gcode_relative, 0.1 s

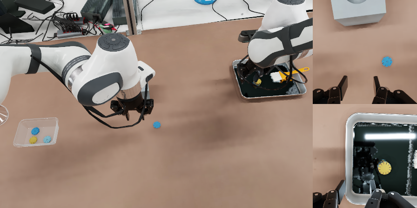R 569 -441 67, -1 1 -100, 0 -100 -1, 49. L 446 18 98, 1 -2 -100, -11 -99 2, 50. Camera 57 -42 799, 52 -2 -85, -11 -99 -4

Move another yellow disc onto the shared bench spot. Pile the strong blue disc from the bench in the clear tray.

T1 G91 G1 X4.0 Y-12.7 Z-5.3 A0.0 B-0.1 C0.0 S49.3
T2 G91 G1 X-0.9 Y-11.3 Z-12.6 A-0.2 B-0.1 C0.0 S50.2
